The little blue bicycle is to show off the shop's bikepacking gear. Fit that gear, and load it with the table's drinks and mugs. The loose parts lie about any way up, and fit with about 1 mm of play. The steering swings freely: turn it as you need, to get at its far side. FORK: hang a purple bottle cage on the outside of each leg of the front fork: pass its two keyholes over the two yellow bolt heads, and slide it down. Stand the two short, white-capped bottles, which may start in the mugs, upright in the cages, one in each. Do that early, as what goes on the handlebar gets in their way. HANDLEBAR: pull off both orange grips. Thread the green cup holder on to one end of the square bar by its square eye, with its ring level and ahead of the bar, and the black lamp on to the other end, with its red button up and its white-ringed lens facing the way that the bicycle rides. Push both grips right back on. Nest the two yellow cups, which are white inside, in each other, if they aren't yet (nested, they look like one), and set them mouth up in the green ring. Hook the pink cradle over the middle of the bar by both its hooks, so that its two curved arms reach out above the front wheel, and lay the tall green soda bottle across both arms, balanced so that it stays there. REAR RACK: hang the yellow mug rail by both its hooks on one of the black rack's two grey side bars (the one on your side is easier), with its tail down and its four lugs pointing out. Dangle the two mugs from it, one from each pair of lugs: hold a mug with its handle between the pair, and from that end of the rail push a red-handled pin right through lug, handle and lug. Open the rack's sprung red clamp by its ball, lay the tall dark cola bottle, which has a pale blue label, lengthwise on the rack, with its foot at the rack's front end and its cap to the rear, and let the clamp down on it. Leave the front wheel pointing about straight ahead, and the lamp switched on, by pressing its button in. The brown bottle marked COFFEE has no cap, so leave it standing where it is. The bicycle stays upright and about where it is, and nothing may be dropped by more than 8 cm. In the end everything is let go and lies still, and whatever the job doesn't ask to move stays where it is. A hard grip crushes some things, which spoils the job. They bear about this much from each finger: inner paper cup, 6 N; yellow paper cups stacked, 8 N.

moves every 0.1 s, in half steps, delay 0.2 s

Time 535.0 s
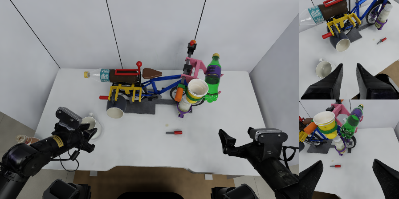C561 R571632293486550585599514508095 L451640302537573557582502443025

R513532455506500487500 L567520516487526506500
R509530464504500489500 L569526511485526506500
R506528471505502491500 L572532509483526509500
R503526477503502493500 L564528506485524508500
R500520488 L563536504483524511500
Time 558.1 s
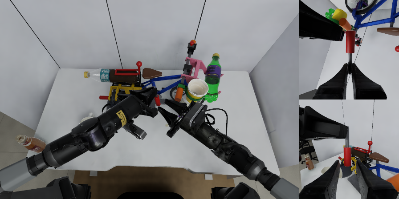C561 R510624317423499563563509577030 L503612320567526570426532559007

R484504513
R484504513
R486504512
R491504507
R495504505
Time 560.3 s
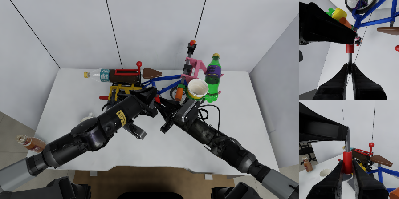C561 R506624320423499564563509577015 L503612320567526570426531559009

hold
hold
hold
L486498488
L476494477
L473494472
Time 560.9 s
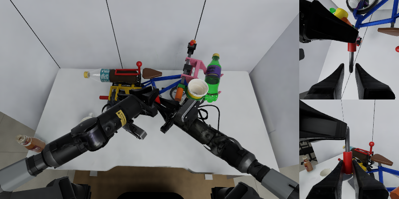C561 R506625320423499564563510577015 L503611320567526570426533559020

L476496473
L478502477
L481504483
L483504484
L486504486
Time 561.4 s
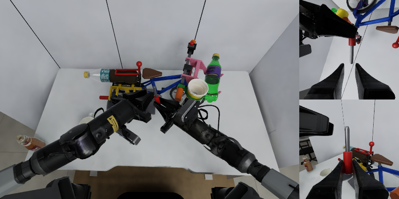C561 R506625320423500564563510577015 L498609315567525570426532560020

L485504484
L485504484
L488504488
L493506493
L495508497
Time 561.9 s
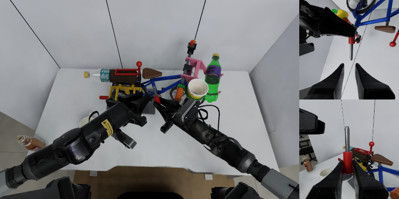C561 R506625320423500564563510577015 L496608312567525570426532560020

L497510496
L497510496
L498508498
L500506498
hold
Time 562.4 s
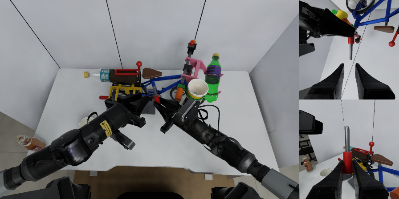C561 R506625320423500564563510577015 L496608312567525570426531559020

hold
hold
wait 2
R518494497500506498490 L493510509494494501500
R536490496497512496490 L487522520488490500500
R561494488493520493490 L474536530480482499500
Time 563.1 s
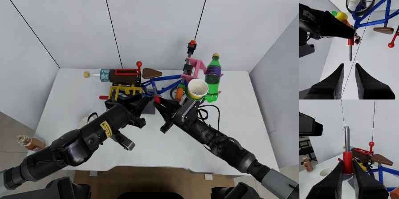C561 R507624319423500564563510577015 L495609312566526570426532559020

R579500486486526490490 L467546538475476498500
R563504490489522492490 L474540530480482499500
R565514488487520492490 L474538528479480497500
R570520483484522490490 L470540529477480497500
R577524478482524489490 L466542530475476496500
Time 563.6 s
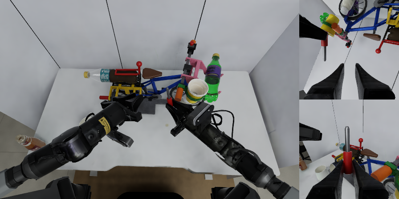C561 R518623316432507573573511567015 L490614316559534573420539546020

R581526475482524487490 L462544528475476496500
R583530473482524489490 L461546524473476496500
R583530473482522489490 L461544522473476496500
R582532471482522489490 L461544520473474496500
R582532469482522487490 L460544518475474494500
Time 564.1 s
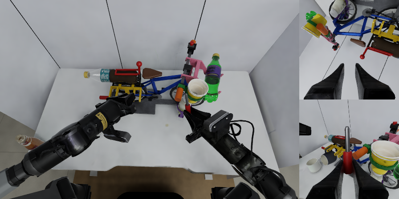C561 R535628310445520581584512554016 L482621321548545575416547526020

R580532469482520487490 L460544516475474494500
R580530465484522486490 L460546514475474494500
R579528461484522488490 L459546512473474494500
R577528462484524488490 L459544510473474496500
R576524458486526490490 L461544508473474496500
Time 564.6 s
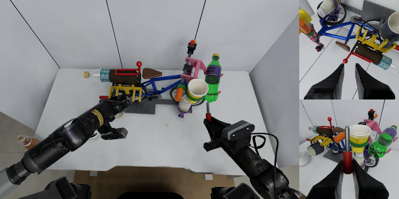C561 R551632303461532586592510538016 L474629323537555574415552504020

R575520452488526490490 L460546506473474496500
R573514450488526490490 L462546506475474496500
R568512443490528489490 L458550505473472496500
R563508437492528489490 L456552505471470494500
R542502445495518493490 L462544504475474496500
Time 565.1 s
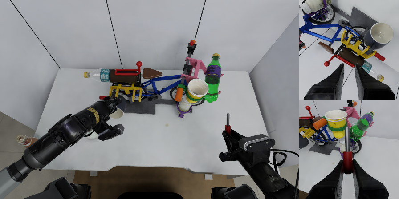C561 R568637294481542589598506518016 L466636324527567570417553481020

R526508445495512497490 L460550500473472496500
R521512442496512499490 L455556499469466495500
R516508459496510499490 L449562498465462495500
R506502477 L449562496465460495500
R501496492 L448562494465460495500
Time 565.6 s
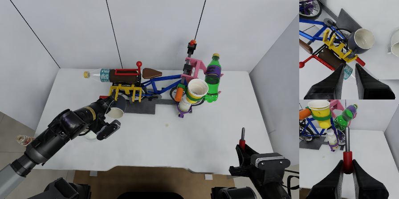C561 R574640283493545589600503506016 L457645324515579560425549455020

R499492496 L448562494465460495500
R497490496 L448562492465460495500
R497490496 L450560492465458495500
R500492498 L450560490465458495500
L450560490467458495500
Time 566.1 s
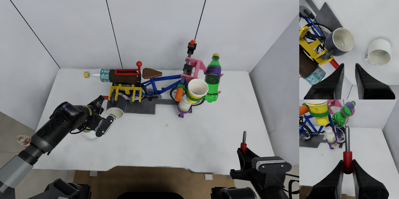C561 R574639282493546589600503506016 L447656323504590543442537427020

L452560489467458495500
L453560487467458495500
L455562487467458495500
L455562483465458493500
L456560481467458493500
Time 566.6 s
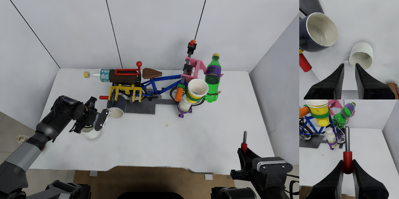C561 R574639282493546589600503506016 L437667322497597523466521408020

L460554480469462493500
L471542484475470496500
L477534483479476495500
L479530485481478497500
L481528485483480497500
